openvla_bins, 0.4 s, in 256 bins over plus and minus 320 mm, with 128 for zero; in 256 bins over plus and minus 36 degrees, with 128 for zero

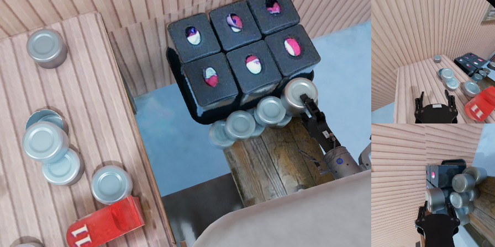R 292 -40 962, -35 -76 54, 13 53 84, 56. L -386 151 660, 1 -66 75, 100 5 2, 70. Camera 862, 0 -24 -97

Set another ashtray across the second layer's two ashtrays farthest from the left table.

127 127 128 128 127 128 59 128 128 128 128 128 128 255
